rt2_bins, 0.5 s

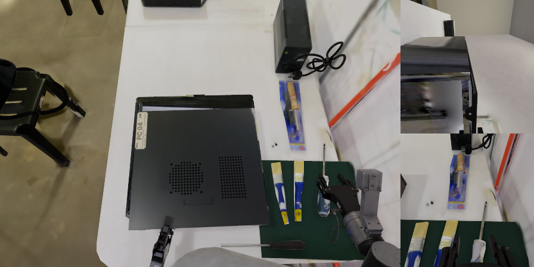R 394 -258 94, 82 17 -55, 20 -98 0, 47. L 174 151 176, 100 -3 1, -1 0 100, 21. Camera 112 63 831, 42 9 -90, 21 -98 0

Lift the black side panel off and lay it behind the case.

0 128 128 128 128 128 128 86 130 129 129 129 128 127 255
